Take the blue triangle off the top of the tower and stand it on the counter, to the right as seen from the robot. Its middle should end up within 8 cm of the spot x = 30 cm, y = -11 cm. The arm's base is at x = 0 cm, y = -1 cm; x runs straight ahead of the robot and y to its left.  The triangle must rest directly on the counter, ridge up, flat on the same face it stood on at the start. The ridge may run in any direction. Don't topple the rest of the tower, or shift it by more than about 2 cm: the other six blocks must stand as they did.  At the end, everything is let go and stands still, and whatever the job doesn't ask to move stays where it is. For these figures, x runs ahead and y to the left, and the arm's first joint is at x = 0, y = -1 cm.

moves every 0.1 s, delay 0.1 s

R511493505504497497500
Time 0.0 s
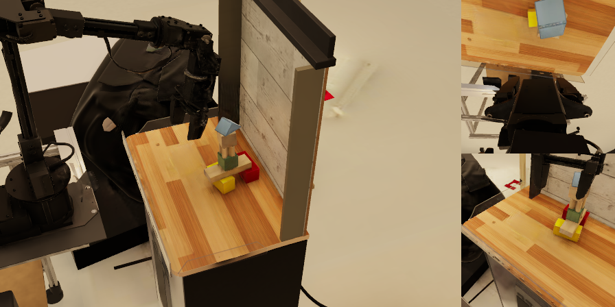C541 R481654441481596479444507583052

R524485510508493493500
R528487513510493492500
R527493511508495493500
R524497508506496495500
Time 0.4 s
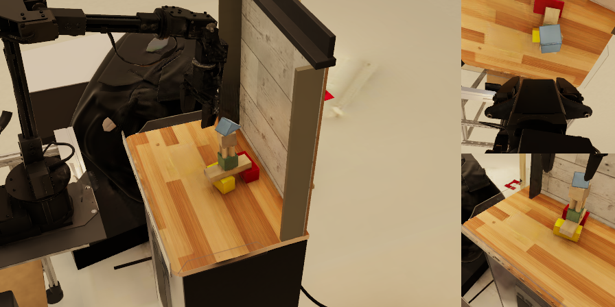C541 R488649446491599489438503578052

R515499505504497497500
R513499504503498497500
R514499505503498496500
R514499504503497496500
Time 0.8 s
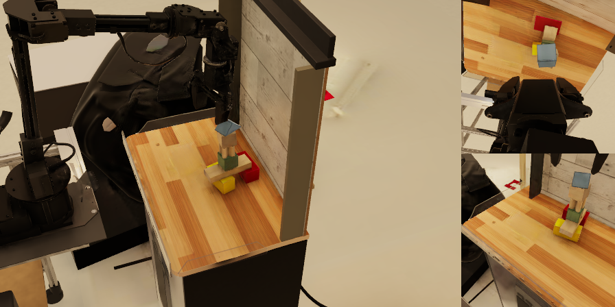C541 R493649448495600494436501577052

R512499503503497497500
R511498503503498498500
R510499503502498498500
R511499502502498497500
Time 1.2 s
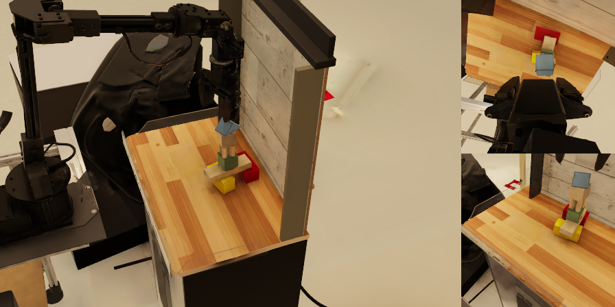C541 R496649450497600497434500575052

R511499503502498497500
R508498502
R505498500
R505498500
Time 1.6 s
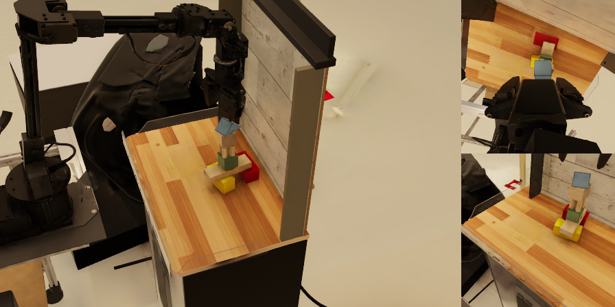C541 R498649451498600499433499574052

R505498500
R504499500
R504499500
R504499500
R504499500
R504498500
R504499500
R504499500
R504499500
R504499500
R505506499501498499500
R507514497501496499500
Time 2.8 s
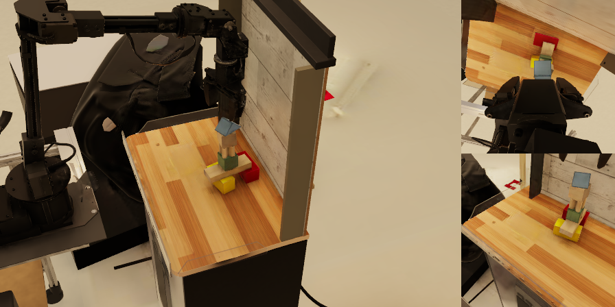C541 R499649451500600500432500574052

R506519496
R502522497
R501516498
R501509498
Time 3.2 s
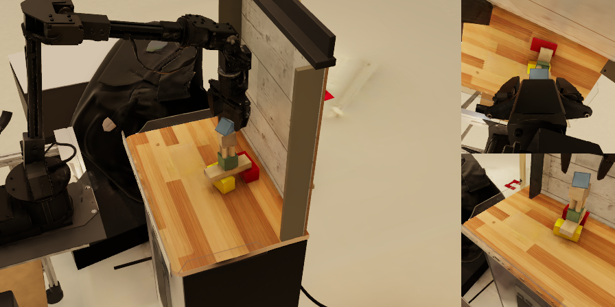C541 R500656450500600501431500573052

R502505499499500500460
R502503499499499500460
R501502499499499500463
R501502499500499500473
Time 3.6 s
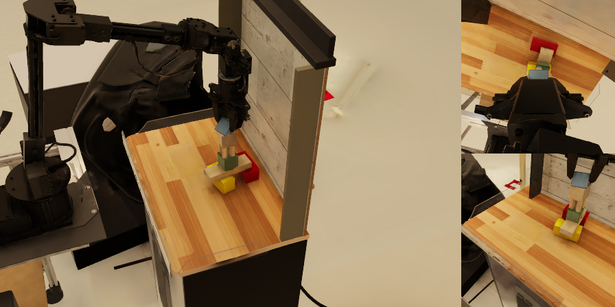C541 R500657450500600501431500573028

R502502499500499500473
R501501499499499500473
R503492499
R504484500
R504477500
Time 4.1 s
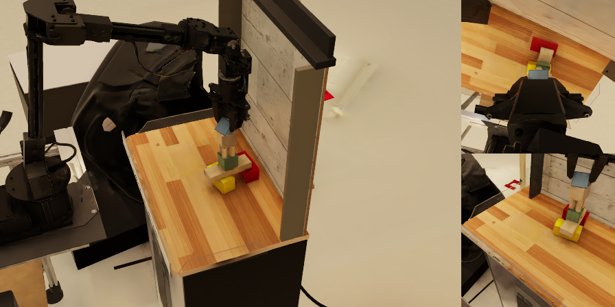C541 R500655450499600500431499573028

R504472500
R503481500
R503491500
R502495499
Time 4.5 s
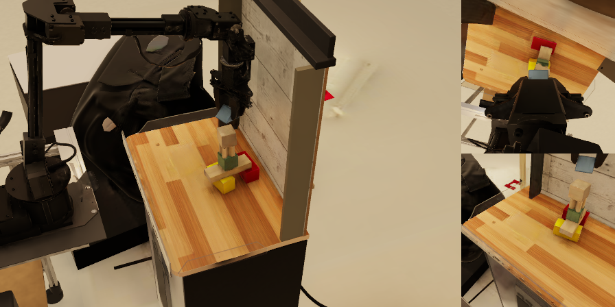C541 R500650450499600500431499573028

R502495499
R502495499
R502495499
R502495499
R502496499
R501497500
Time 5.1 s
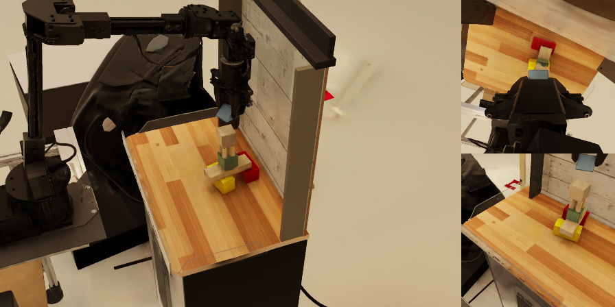C541 R501649451499600501431499573028

hold
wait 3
R500500485
R499501470
R499501465
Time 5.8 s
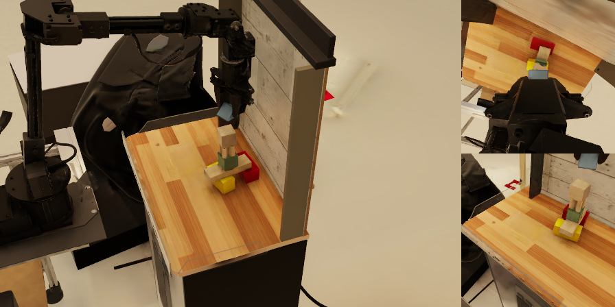C541 R501647446500600501429499571028

R498505462500503500490
R498508462
R499508465
R499516469
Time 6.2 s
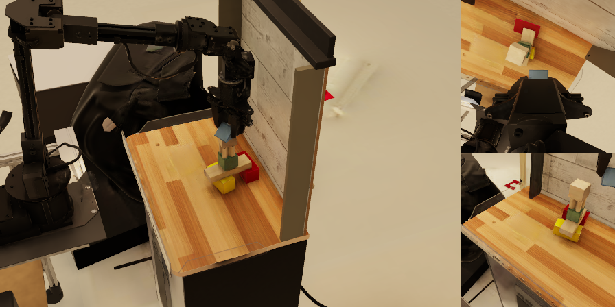C541 R500649433500600501430499571028

R498524472
R497525475
R498530482
R498537487
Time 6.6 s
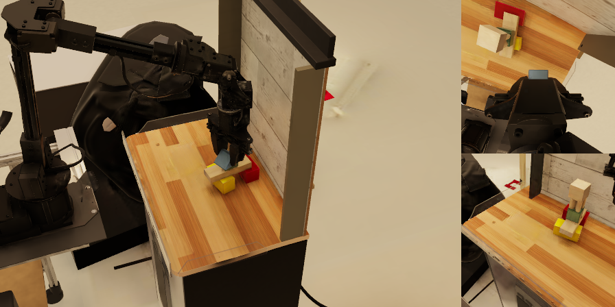C541 R501656424503600501431501572028

R497537490
R496538493500501503490
R497540494
R497538495
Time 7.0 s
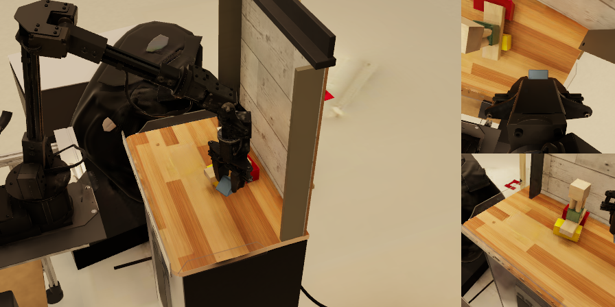C541 R501670421503600500431502572028

R496534497
R496530498
R495525499
R495521499
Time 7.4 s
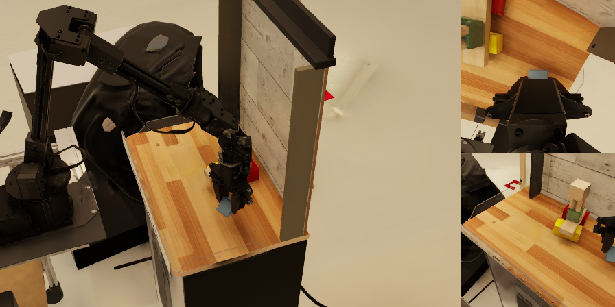C541 R501680420502600500431502572028

R496518499
R497516499
R496514499
R496511499
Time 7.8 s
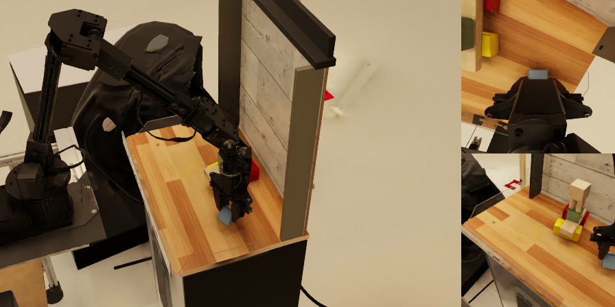C541 R501684420502600500431502572028

R496510500
R497512499
R496513500
R495511500
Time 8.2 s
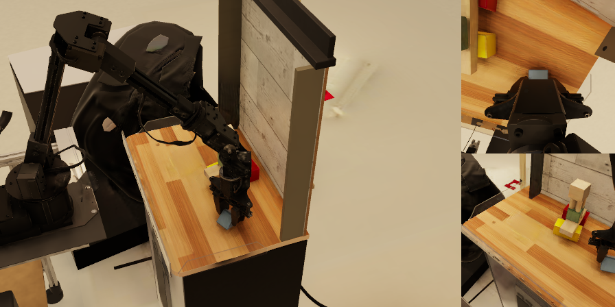C541 R501687420502600500431502572028

R496508500
R496506499
R496506500
R497506500
R497505500
R496505500
R497505500
R496505501
R496505500
R497505499
R496505500
R497505500
R497505500
R497505500501501501525
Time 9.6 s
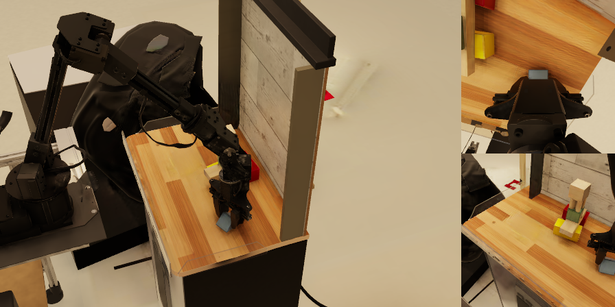C541 R501687420502600500431501572028

R497505500500500501525
R496505500500501501520
R496505500
R497505500
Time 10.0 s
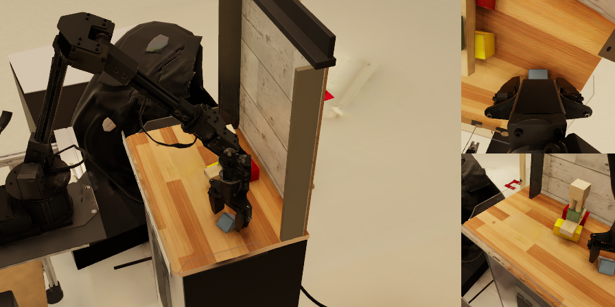C541 R501687420502600500431501572052

R497505499
R497505500
R496492500
R496478500
R490468497
R485463494
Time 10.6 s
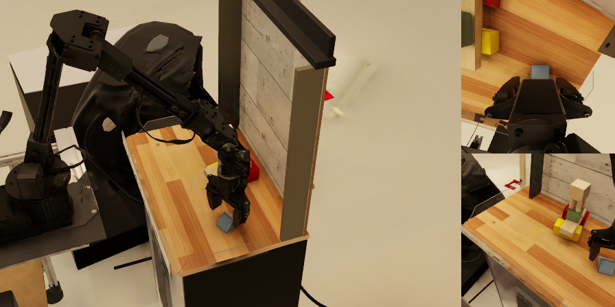C541 R500681420500600500431500572052

R483475493
R482490493
R484497494
R487498494
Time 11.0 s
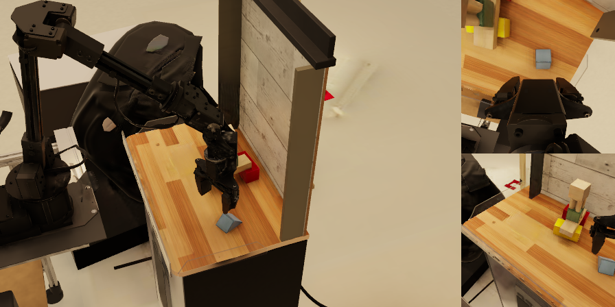C541 R494673418502600500431501573052

R489498495
R490499496
R490500497
R490500497
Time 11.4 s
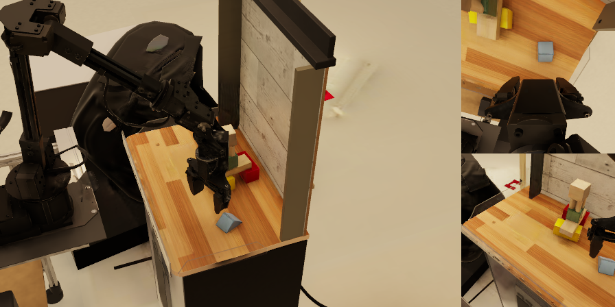C541 R492672416503600500431501573052

R490500496
R492501497
R494502498
R496503499
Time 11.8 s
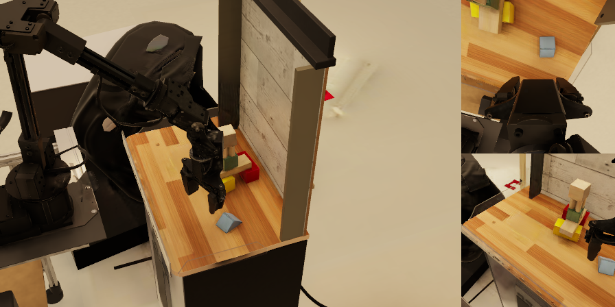C541 R490671416503600500431501573052

R496503500
R496502500
R497502499
R496503499
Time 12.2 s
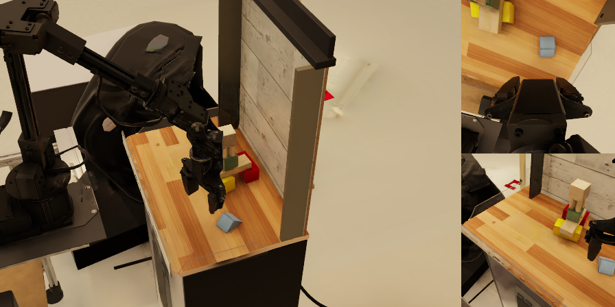C541 R490671416503600500431501573052

R496503500
R496503499
R497502499
R497502500
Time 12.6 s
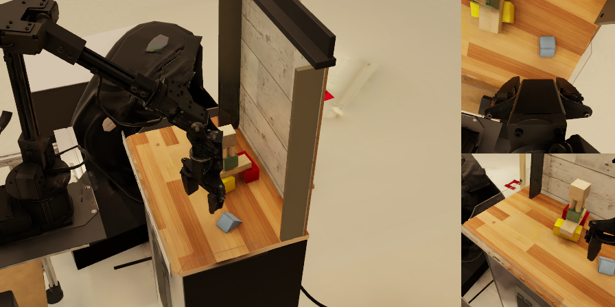C541 R490671416503600500431501573052

R496503499
R496503499
R496503499
R496503499
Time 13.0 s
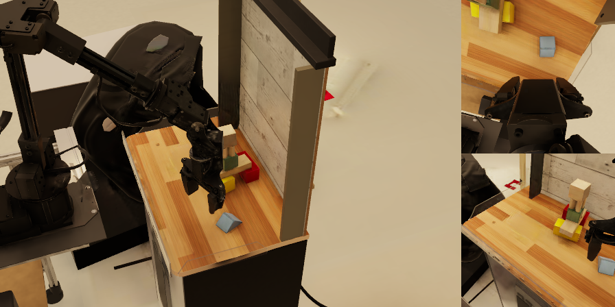C541 R490671416503600500431501573052

R497502499
R497502500
R496503499
R496503499
R497502499
R496503499
R496503500
R496502499
done
